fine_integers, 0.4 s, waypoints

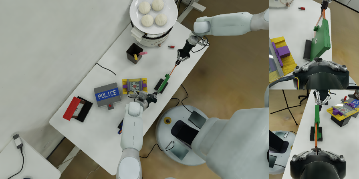R 416 -280 106, -5 69 -72, 100 7 0, 5. L 407 -62 77, -18 -68 -71, -93 -12 35, 0. Camera 434 161 1176, 10 -13 -99, -80 -60 0
41629,-27963,10589,-17038,-18249,-6818,465,40730,-6184,7745,18936,-14569,3802,0

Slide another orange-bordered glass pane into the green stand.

41616,-26592,10701,-16997,-18298,-6814,0,40722,-6165,7730,18937,-14574,3790,0
